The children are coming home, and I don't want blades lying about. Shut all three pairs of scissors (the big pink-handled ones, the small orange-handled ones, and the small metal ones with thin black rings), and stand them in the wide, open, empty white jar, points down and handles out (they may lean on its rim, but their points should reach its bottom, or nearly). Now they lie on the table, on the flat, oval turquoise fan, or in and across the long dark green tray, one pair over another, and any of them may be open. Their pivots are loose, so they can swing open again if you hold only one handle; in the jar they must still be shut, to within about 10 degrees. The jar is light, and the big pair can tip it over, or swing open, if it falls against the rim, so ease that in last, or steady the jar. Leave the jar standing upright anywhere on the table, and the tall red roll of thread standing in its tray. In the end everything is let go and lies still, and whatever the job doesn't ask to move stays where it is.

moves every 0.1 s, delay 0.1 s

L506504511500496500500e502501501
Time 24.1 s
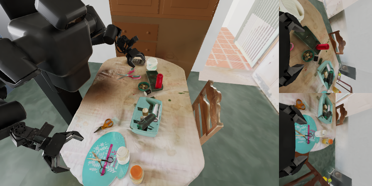C547 R450642296582556488487499401107e338611351 L511643451564559451438502422107e394613489

L519514539500485501500e506503502
L531523573500474502500e510506504
L531526593500468502500e513508505
L523521591500469502500e512507505
L513512563500479502500e509505504
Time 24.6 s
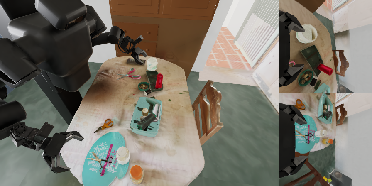C547 R450642296582556488487499401107e338611351 L522653485577561481477499403107e397615491

L506504527500492500500e505502502
L502500506
hold
hold
hold
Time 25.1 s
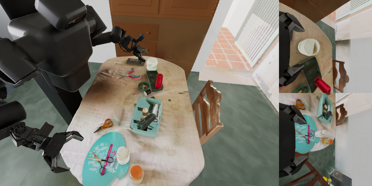C547 R450642296582556488487499401107e338611351 L524654491578561487484499401107e400616492

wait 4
L504504500
L509508499
L513508497
L512507497e511498512
L512507497e511496514
L510510498
